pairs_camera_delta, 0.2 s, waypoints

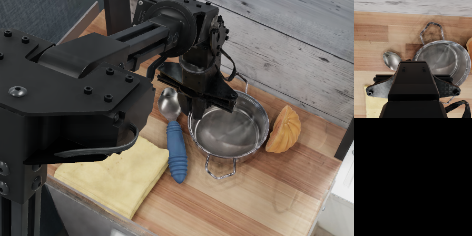R 22 -14 690, 0 52 85, 88 40 -25, 7. Camera 609, 0 -53 -85

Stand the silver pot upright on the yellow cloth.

position x=-3 y=-11 z=-21 rotation rx=-0.4 ry=-0.5 rz=-0.4 grip=-7
